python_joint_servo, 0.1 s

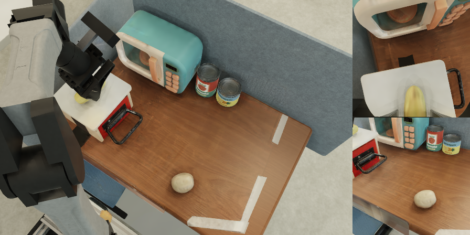R joints 45 109 95 -67 19 57, 279 249 117, 34 -12 -93, -25 -97 4, 51. Camera 67 -134 747, 38 23 -90, 53 -85 0
arm.servo_j([0.783, 1.896, 1.660, -1.172, 0.330, 0.997])
arm.gripper.move(0.051)

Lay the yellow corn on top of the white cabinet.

arm.servo_j([0.782, 1.891, 1.671, -1.179, 0.326, 0.997])
arm.gripper.move(0.074)
